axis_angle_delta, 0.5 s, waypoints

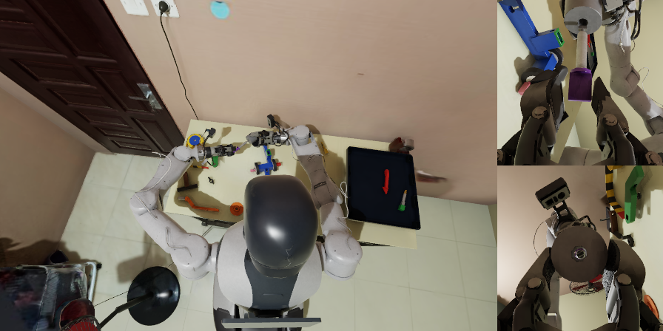R 559 42 171, 9 98 -18, -20 -16 -97, 52. L 498 138 172, 19 -97 -15, -21 -19 96, 24. Camera 26 56 1227, 34 1 -94, -1 -100 -1

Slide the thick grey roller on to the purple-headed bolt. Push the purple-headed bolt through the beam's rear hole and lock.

right position: -0.8 0.8 0.0; rotation: -0.67 -0.50 -0.55 0.9; gripper: 1.0
left rotation: -0.16 -0.35 -0.92 0.1; gripper: 0.0
